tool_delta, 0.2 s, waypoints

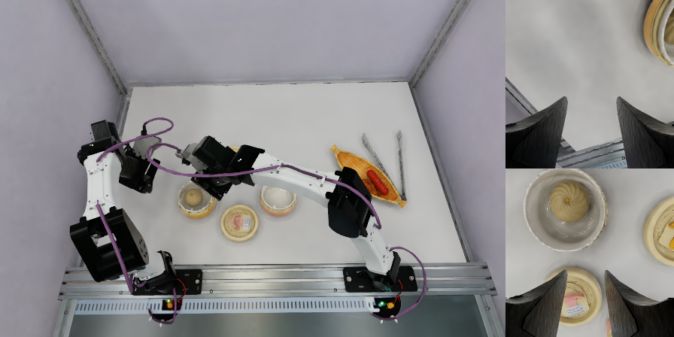R -131 850 415, -50 83 25, 46 1 89, 41. L -348 847 427, 16 94 31, 89 0 -45, 52. Camera 968, -2 87 49, 100 2 0

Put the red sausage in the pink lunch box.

R450552462493500512499 L564538525494499513499
